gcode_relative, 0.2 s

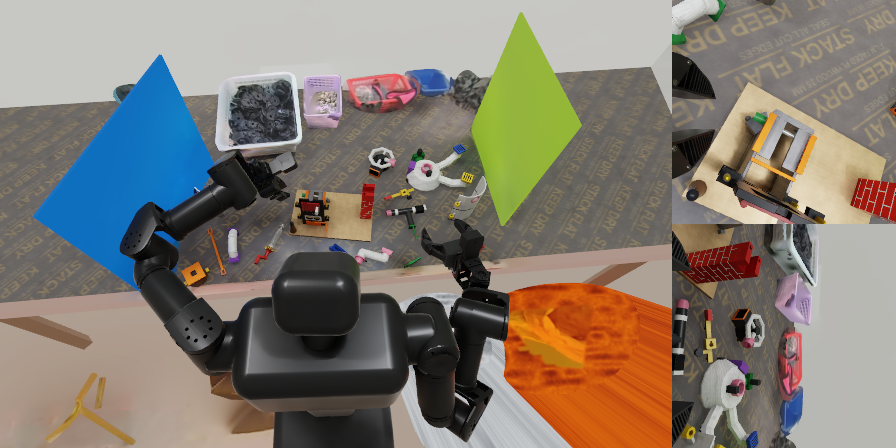R 368 -336 217, 93 25 -26, 26 -97 1, 94. L 545 131 148, 34 -30 -89, -91 -35 -23, 26. Camera -167 -34 1178, 49 0 -87, -3 -100 -1

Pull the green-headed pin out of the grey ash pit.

T2 G91 G1 X8.3 Y-9.8 Z-5.6 A4.6 B3.6 C-5.1 S25.9
